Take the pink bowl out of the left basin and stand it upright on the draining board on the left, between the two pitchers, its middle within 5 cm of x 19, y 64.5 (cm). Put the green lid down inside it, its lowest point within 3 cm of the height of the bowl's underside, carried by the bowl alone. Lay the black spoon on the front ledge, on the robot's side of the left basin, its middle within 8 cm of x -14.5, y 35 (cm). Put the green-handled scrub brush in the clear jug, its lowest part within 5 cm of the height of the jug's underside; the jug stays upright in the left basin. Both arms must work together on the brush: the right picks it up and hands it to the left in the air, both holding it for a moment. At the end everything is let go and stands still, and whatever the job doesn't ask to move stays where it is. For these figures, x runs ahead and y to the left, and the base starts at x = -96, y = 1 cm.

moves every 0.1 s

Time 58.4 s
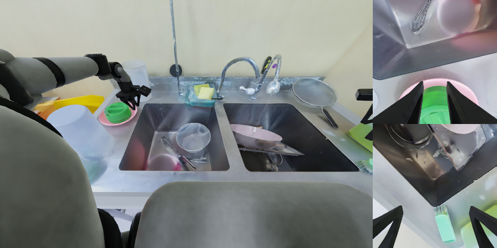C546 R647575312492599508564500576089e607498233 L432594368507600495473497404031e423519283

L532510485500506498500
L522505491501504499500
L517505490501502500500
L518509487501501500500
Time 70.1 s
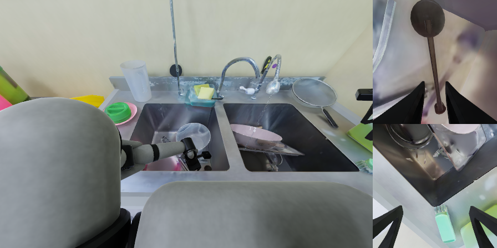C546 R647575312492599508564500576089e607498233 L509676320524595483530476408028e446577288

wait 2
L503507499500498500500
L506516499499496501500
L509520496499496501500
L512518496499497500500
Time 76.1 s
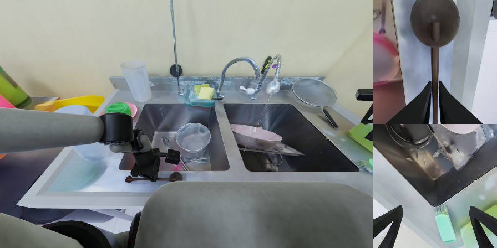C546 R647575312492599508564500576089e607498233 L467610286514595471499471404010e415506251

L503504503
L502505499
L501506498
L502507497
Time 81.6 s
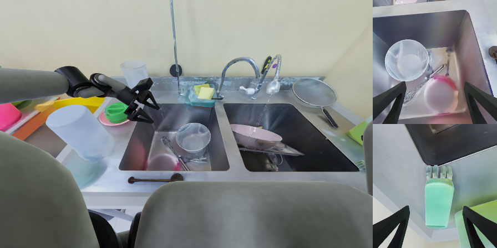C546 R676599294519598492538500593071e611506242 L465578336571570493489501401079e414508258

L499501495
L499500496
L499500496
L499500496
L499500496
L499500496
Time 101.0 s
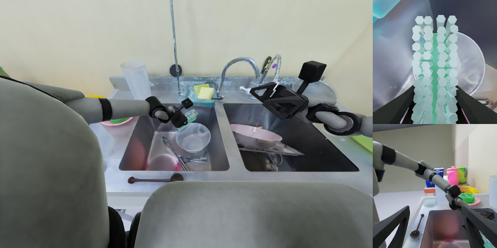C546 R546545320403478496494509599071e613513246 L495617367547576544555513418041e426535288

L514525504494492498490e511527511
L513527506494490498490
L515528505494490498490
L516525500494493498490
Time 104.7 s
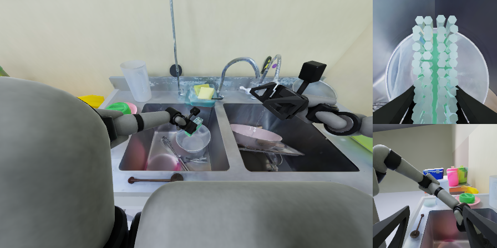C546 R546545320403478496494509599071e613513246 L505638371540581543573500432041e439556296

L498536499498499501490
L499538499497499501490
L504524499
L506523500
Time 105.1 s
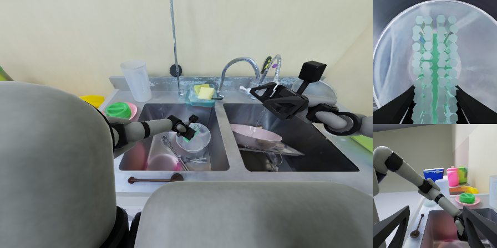C546 R546545320403478496494509599071e613513246 L504651370536584541574501433041e444562296

L504529501499500499490
L501526501
L503530496
L504530499
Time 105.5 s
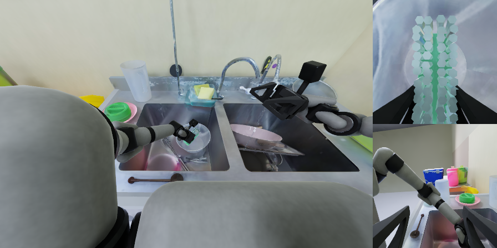C546 R546545320403478496494509599071e613513246 L503662371535584541574501433041e449567296

L505521500499500499490
L504520496
L504519499e512514497
L504518500e512514497
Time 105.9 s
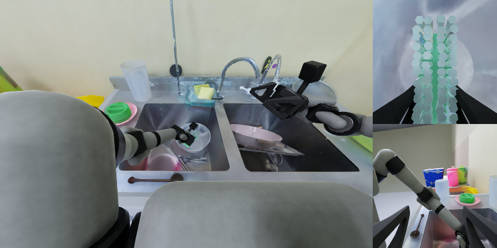C546 R546545320403478496494509599071e613513246 L504669373535584541575501434041e455572296

L503514496
L503512496
L504510498
L504509500
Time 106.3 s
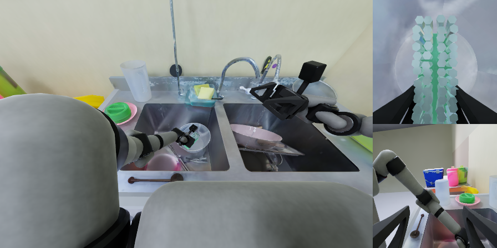C546 R546545320403478496494509599071e613513246 L504674372535585540575501433041e458574296

L503509498
L503506498
L503506498
L503506499
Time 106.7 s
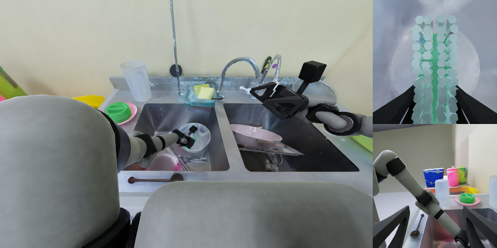C546 R546545320403478496494509599071e613513246 L504676372535585540575501433041e460575296

L503508498
L503505498
L503502498
L503500499
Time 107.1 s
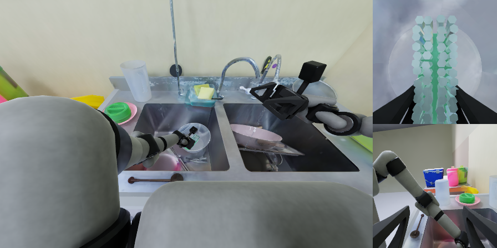C546 R546545320403478496494509599071e613513246 L504678372535585540575500433041e462576296

L502500499
hold
hold
L498502497
L496503496499500500490
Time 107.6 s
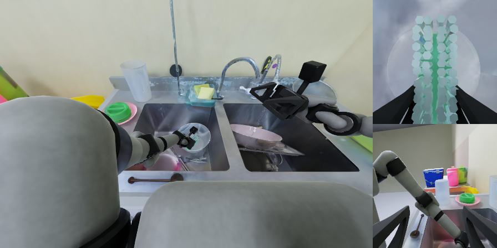C546 R546545320403478496494509599071e613513246 L505678372536584540574500433041e462576296

L493505495
L493505495498500502490
L493505495
L492505494
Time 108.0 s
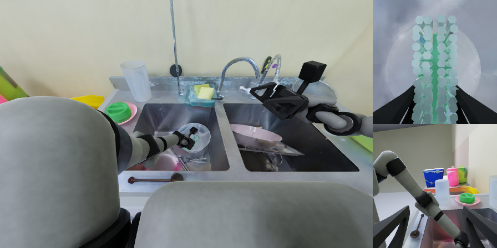C546 R546545320403478496494509599071e613513246 L504679371536584540574500433041e462576296

L491505494
L491505495
L493505495
L496503496
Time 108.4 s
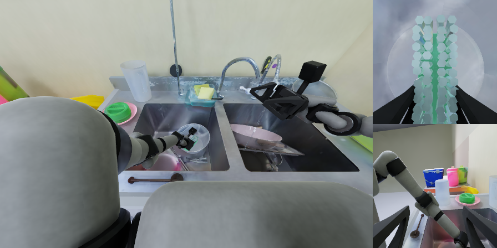C546 R546545320403478496494509599071e613513246 L503679371535585540575500434041e461576296

L496502497
L496502497
L496502497
L496502497
L496502498
L497501498
L498500499
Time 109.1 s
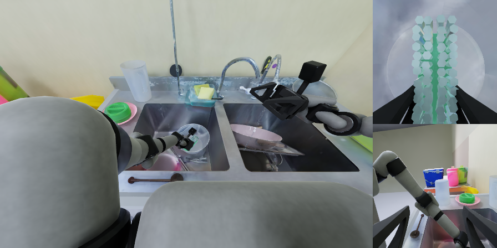C546 R546545320403478496494509599071e613513246 L502680370535585539575500433041e461576296

L498501499
hold
hold
L501500499499500500518
L501499499499500500518
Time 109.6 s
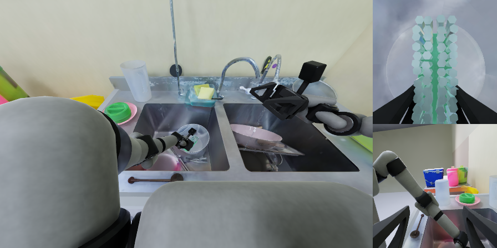C546 R546545320403478496494509599071e613513246 L502680370535585539574500433048e461576296

L500499499499500500517
L501498501500500500505
L501498501
L501498501
L501498501
L501487501
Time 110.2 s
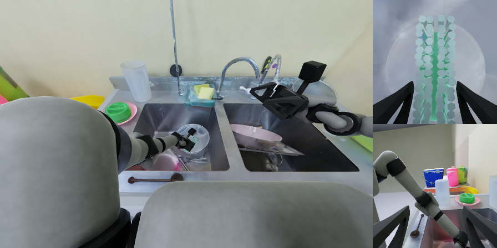C546 R546545320403478496494509599071e613513246 L502680369535585538574499433058e460576295

L499476500
L495465502
L489459506502499502500
L488452503
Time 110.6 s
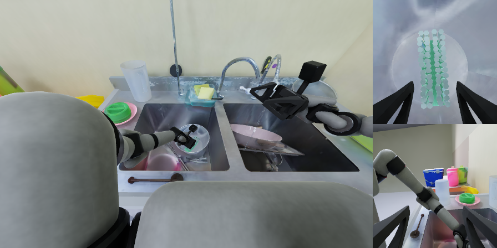C546 R546545320403478496494509599071e613513246 L503668367537585537574497432058e450571295

L489446500
L488440501
L487438502
L488438501e472473494
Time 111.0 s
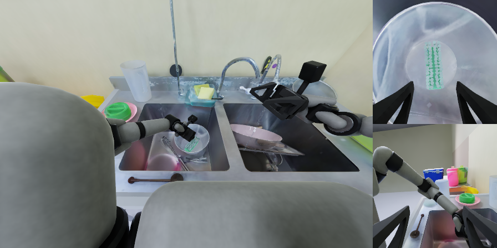C546 R546545320403478496494509599071e613513246 L501645366537586537573498432058e438560294

L489438499e475475493
L491442500
L489447500
L492468501
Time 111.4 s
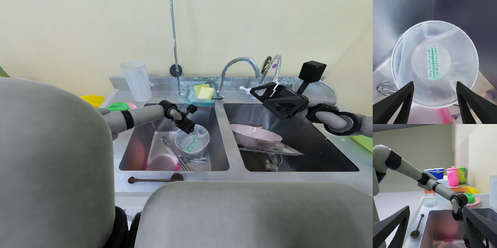C546 R546545320403478496494509599071e613513246 L500626364536586536573498432058e431551292

L495485504
L496496503
L497498502
L497499501
L497499501
L497499501
L497498501
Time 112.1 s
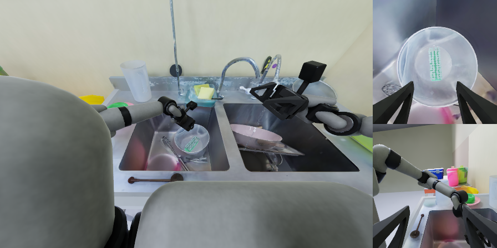C546 R546545320403478496494509599071e613513246 L499623365536585538573499432058e430549292

L497498501
L498499501
L497499501
L498499501
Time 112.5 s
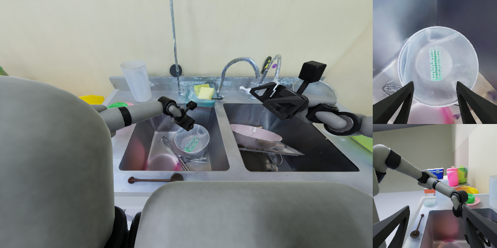C546 R546545320403478496494509599071e613513246 L499623365536585538574499432058e430549292

L498499501
L498499500
L498499500
L498499501
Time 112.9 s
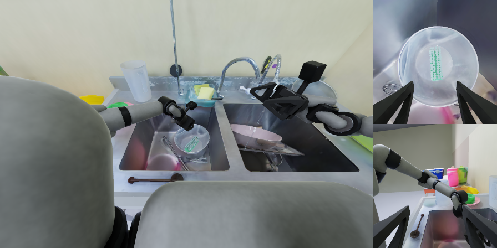C546 R546545320403478496494509599071e613513246 L499623365536585538574499432058e430549292

L498498501
L498499501
L499499501
L498499501
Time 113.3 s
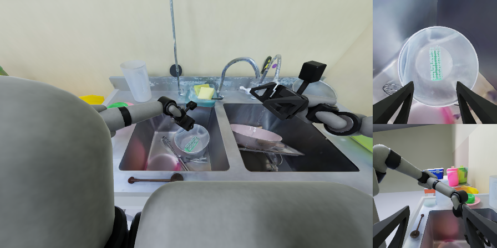C546 R546545320403478496494509599071e613513246 L499623365536585538574499432058e430549292

L498499501
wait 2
L499499501
L499499500
done
